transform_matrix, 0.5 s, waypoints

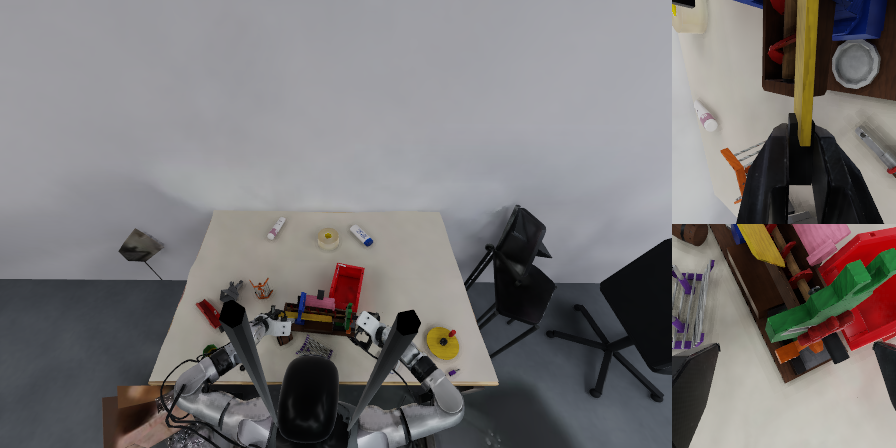R 296 -105 141, 43 65 -62, 87 -47 12, 82. L 335 175 121, 70 -20 -68, -69 7 -72, 11. Camera -49 -47 1061, 65 3 -76, 6 -100 1
right matrix: 0.219 0.873 0.435 0.296 0.594 -0.473 0.651 -0.105 0.774 0.116 -0.622 0.141; gripper: 0.082
left matrix: -0.198 -0.686 0.700 0.335 -0.976 0.075 -0.203 0.175 0.087 -0.723 -0.685 0.121; gripper: 0.011

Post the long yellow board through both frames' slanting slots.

right matrix: 0.219 0.874 0.434 0.296 0.594 -0.473 0.651 -0.105 0.774 0.115 -0.622 0.141; gripper: 0.083
left matrix: -0.198 -0.681 0.705 0.336 -0.978 0.090 -0.188 0.162 0.065 -0.726 -0.684 0.120; gripper: 0.008
